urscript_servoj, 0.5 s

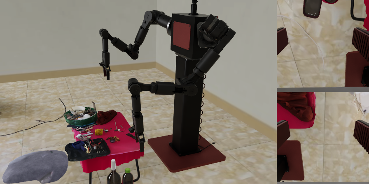R joints -78 79 128 -110 22 128 -2, 443 -432 290, 0 0 -100, 1 -100 0, 86. L joints 48 100 -112 -61 2 101 -6, 463 397 125, -9 -4 -99, -10 -99 5, 86. Camera 941 1677 956, -32 -88 -34, -94 34 0
servoj([-1.3673, 1.3771, 2.2277, -1.9120, 0.3925, 2.2305, -0.0400]) # right
rq_move(0) # right
servoj([0.8291, 1.7426, -1.9489, -1.0686, 0.0315, 1.7579, -0.1123]) # left
rq_move(0) # left

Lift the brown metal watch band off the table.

servoj([0.5322, 1.7781, -2.0303, -0.5446, 0.1131, 1.5285, -0.0082]) # left
